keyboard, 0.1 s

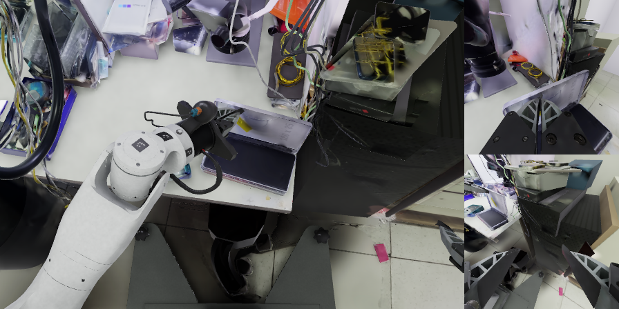R 407 660 135, -30 58 75, 93 2 36, 82. L 13 672 351, 64 45 62, 70 0 -72, 0. Camera 800, 0 93 36, 100 0 0

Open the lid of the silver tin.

L> a2 r1 s9 z15
